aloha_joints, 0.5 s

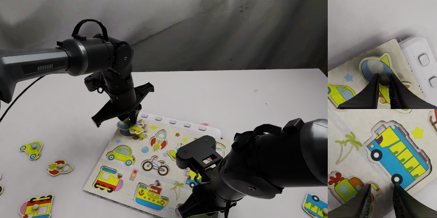R joints 44 93 -36 -22 22 34, 226 -114 28, 27 11 -96, 49 -87 4, 26. L joints -23 130 -103 3 61 -73, 416 68 65, 15 -1 -99, 65 -75 11, 11. Camera 6 -37 477, 74 3 -67, 1 -100 -3
[-0.410, 2.265, -1.797, 0.057, 1.068, -1.274, 0.11, 0.764, 1.631, -0.625, -0.391, 0.379, 0.602, 0.26]

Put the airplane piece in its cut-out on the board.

[-0.415, 2.266, -1.776, 0.057, 1.042, -1.281, 0.00, 0.760, 1.641, -0.628, -0.385, 0.370, 0.599, 0.26]
